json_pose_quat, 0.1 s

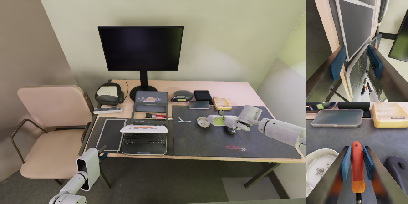R 680 -430 53, 75 -5 -66, -6 -100 0, 20. L 466 249 50, 86 -24 -46, 47 -3 88, 38. Base. Camera 59 -1 788, 73 -3 -68, -4 -100 0
{"right": {"position": [0.680, -0.430, 0.053], "rotation": [0.014, 0.911, -0.027, 0.411], "gripper": 0.020}, "left": {"position": [0.466, 0.249, 0.050], "rotation": [0.429, 0.655, 0.548, 0.294], "gripper": 0.038}, "base": [0.000, 0.000, 0.000]}

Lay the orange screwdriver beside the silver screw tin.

{"right": {"position": [0.693, -0.455, 0.036], "rotation": [0.016, 0.911, -0.031, 0.410], "gripper": 0.000}, "left": {"position": [0.466, 0.249, 0.051], "rotation": [0.429, 0.654, 0.548, 0.295]}}
